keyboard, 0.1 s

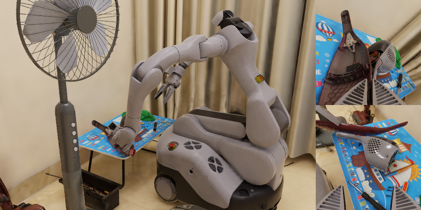R 17 677 1960, -54 74 -39, -59 0 81, 79. L -176 774 1651, -6 37 93, 68 -67 31, 5. Camera 875, 0 34 94, 100 0 0

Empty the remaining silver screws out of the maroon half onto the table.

L> d1 r2 w2 i1 q1 l2 x5
